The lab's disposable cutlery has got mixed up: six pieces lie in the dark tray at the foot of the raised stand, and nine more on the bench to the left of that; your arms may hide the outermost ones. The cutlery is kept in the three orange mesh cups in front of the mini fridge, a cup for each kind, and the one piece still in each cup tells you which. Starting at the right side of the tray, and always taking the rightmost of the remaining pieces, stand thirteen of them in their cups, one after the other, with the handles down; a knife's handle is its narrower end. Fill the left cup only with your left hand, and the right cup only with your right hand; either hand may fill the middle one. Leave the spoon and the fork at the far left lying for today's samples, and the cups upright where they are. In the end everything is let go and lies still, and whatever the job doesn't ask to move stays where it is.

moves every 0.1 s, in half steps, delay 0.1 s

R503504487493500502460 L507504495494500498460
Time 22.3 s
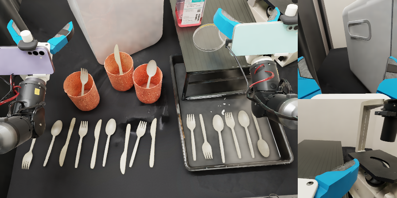C562 R563614387506499600600502494141 L421614379494499600599514506142

R507508477487500502460 L515506492485500495460
R513514448475502505460 L531510479474502488460
R521514426467504508460 L542504470465504483460
R526522399458506512460 L554502459455508472460
R532532383454508513469 L561506450449510464460
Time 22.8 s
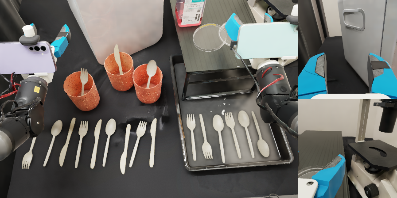C562 R565616376507517598600503493060 L427618374496520598600506503062

R535540367450508512485 L573514434444514455461
R533546357448510511500 L582516423442516448476
R530552349446508504500 L594514409440524444492
R531550345446506496500 L599510400442528442500
R531556345443500483500 L606502396445536442500
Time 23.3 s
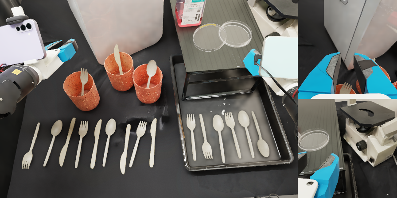C562 R572627343511555583599504484045 L444622357524558578594466496023

R531562342440494475500 L608496393446538443500
R532570343434490472500 L591492409457536452500
R533574341430488474500 L573494428466530460500
R533588349419488481500 L545494457480520475500
R530600354411488487500 L525492480490510487500
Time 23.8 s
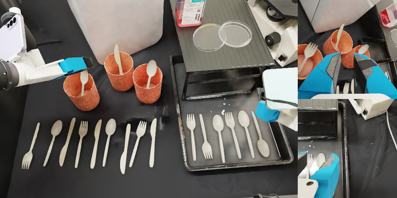C562 R576640315516583554599485494045 L457621342552565555581441493023

R523606396410494497500 L514490493498504493500
R516608429414498505500 L510490498
R510582467435500508500 L508490499
R507558485455502506500 L507490498
R507528492475502502500 L507492498
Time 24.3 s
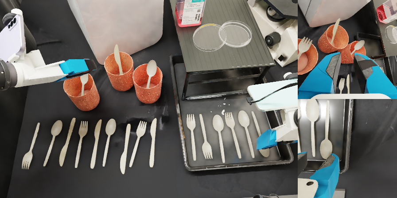C562 R578660301511599504599488505045 L458621341554565554579439493023

R505510494487502500500 L504494498
R505500494 L503496500
R505496494
R505496494
R507496495
